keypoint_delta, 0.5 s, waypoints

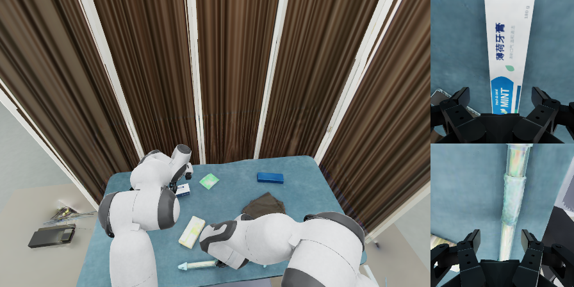R -10 1070 347, -37 93 -5, 16 1 -99, 57. L -274 1049 706, -36 93 0, 29 11 -95, 85. Camera 1138, -1 71 71, 100 1 0

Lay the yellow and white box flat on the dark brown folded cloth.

R440450544490502517574520490 L500500500
